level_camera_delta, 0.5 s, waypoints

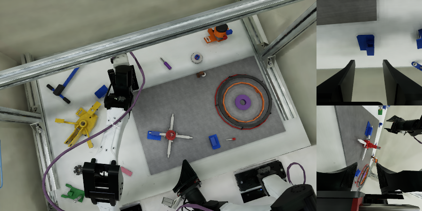R 107 872 -74, -50 40 77, -25 -91 31, 63. L -139 885 278, -15 71 69, -98 0 -21, 50. Camera 956, 0 98 19, 100 0 0

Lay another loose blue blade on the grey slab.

R500500500500500500501 L496516505502496500499
